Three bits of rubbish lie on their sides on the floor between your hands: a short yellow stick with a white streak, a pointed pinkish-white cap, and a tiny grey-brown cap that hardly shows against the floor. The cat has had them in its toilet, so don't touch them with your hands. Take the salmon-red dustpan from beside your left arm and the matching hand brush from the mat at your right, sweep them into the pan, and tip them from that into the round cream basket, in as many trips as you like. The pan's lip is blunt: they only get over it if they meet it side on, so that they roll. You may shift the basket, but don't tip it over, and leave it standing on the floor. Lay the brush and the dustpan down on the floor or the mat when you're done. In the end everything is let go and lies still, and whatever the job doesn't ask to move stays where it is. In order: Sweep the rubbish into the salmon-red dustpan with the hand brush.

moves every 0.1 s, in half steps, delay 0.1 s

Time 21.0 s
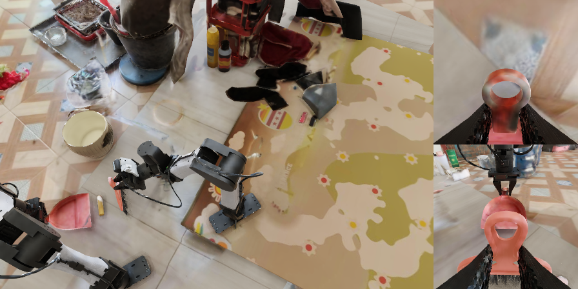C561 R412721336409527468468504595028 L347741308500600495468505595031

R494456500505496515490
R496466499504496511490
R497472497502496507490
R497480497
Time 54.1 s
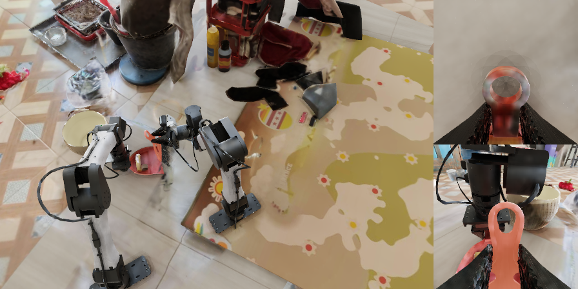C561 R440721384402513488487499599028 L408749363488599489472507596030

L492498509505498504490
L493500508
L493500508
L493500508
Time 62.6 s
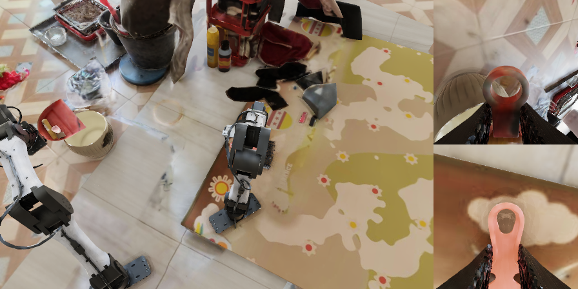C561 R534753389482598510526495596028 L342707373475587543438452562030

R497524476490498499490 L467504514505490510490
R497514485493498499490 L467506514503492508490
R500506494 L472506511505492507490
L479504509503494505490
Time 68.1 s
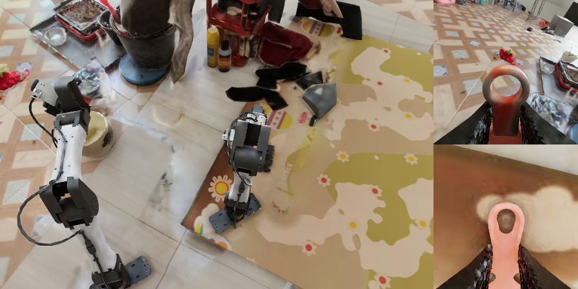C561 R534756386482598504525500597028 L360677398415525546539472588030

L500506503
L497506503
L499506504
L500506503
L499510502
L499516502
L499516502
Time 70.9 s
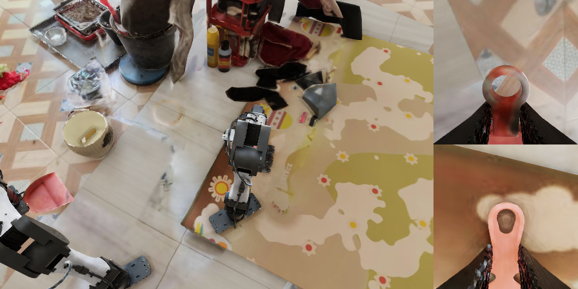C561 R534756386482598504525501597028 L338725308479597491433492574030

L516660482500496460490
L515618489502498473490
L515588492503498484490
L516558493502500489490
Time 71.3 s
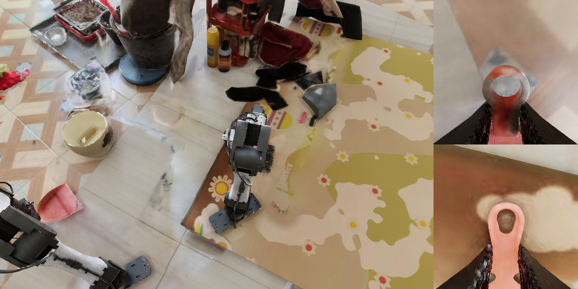C561 R534756386482598504525501597028 L338745307492599490431502572030

L516546493501500490490
L519536490499500489490
L525532487498500487490
L526530485499500486490
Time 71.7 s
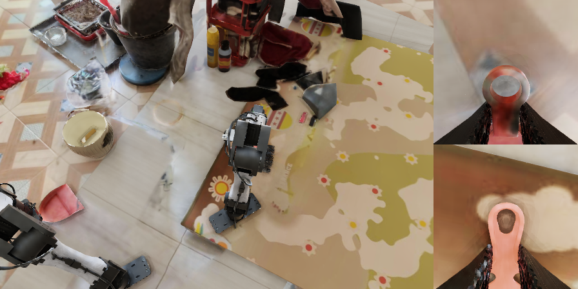C561 R534756386482598504525501597028 L336747307490599491431500573030

L527528484497500485490
L530528483497500485490
L530528483497498485490
L526526485498498487490
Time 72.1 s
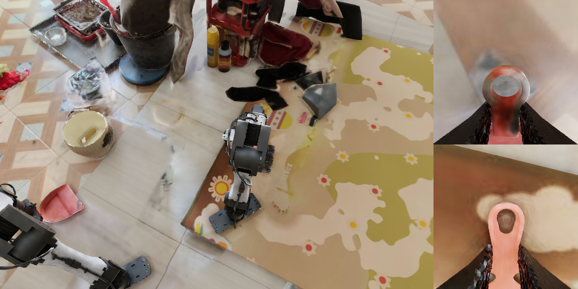C561 R534756386482598504525501597028 L337748307491599491432500573030

L518516489498498490490
L508506494
L505500497
L504498498
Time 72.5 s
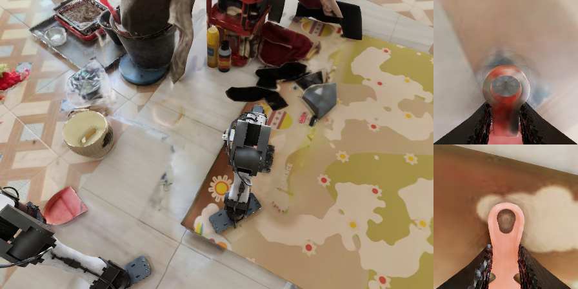C561 R534756386482598504525501597028 L339751306495599491431504572030

L504498498
L504498498
L503498497
L503498497
L503498497
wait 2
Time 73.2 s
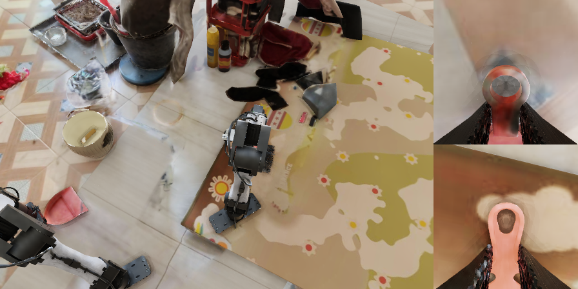C561 R534756386482598504525501597028 L340751306496599490431505572030

hold
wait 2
R500500500500500500526 L497498500502500501524
R500500500500500500526 L499498502502500501524
R500500500500500500523 L499498502502500501522
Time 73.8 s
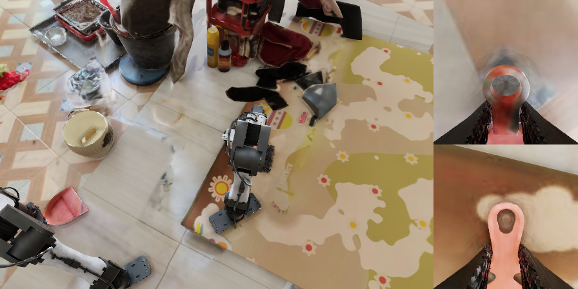C561 R534756386482598504525501597041 L340751305497599490431505572042

hold
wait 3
R500486500 L499484502
R500472500 L499470502
R500432500 L499430502
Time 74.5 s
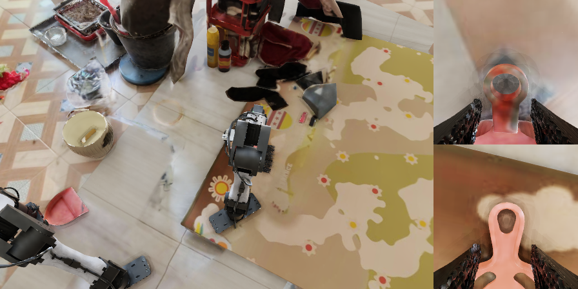C561 R534756386482598504525501597053 L340751305497599490431505572054

R500396500 L497390503
R498372496 L496358502
R497370485 L504346498
R495404472490500502500 L515374492
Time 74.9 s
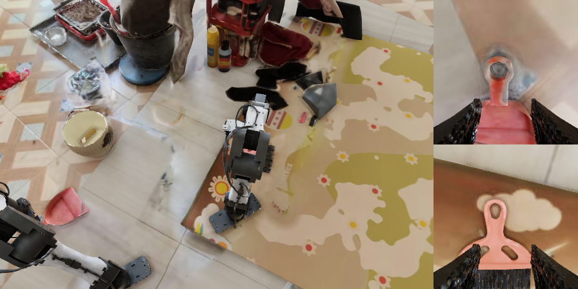C561 R534737390483598510525495597053 L337735307495600492431502572054

R495436466487500502500 L523408488
R495472466487500502500 L527450487495500493500
R497488476490500502500 L522468490497500495500
R500492484 L514476493
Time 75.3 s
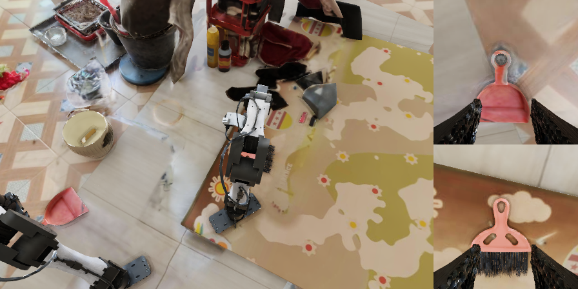C561 R533730387482598505525500597053 L338726306497599490431505572054

R501492493 L507478498
R503492497 L504478501
R503492500 L502478501
R503494500 L500478503
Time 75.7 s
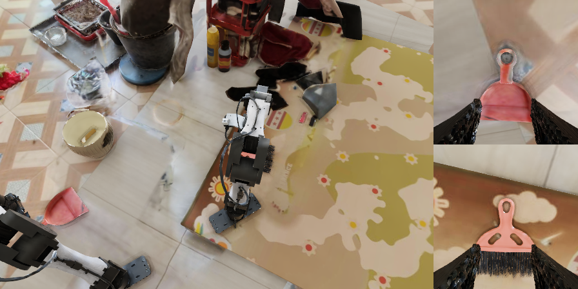C561 R533729386482598504525501597053 L339726306498599489431507572054

R501496498 L500482503
L502486501
L502494501
hold
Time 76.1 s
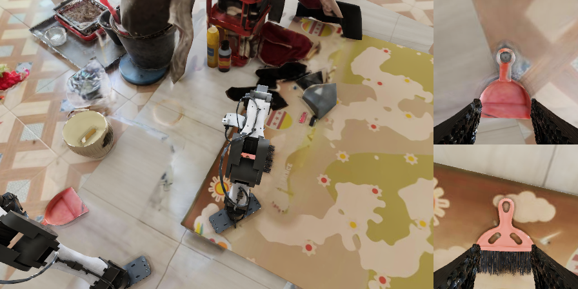C561 R533729386482598504525500597053 L339723306497599490431505572054

hold
hold
hold
hold
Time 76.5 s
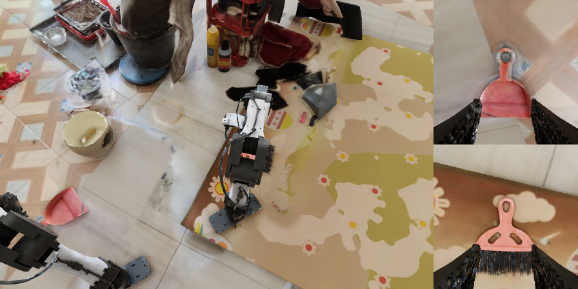C561 R533729386482598504525500597053 L339723305496599490431505572054

hold
hold
hold
hold
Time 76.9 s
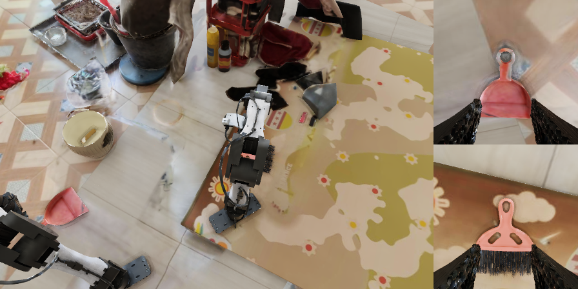C561 R533729386482598504525500597053 L339723305496599490431505572054

hold
hold
hold
hold
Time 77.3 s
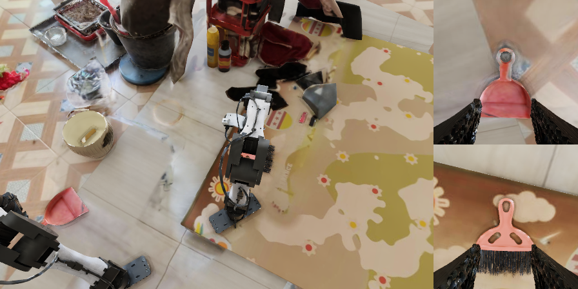C561 R533729386482598504525500597053 L339723305496599490431505572054

done
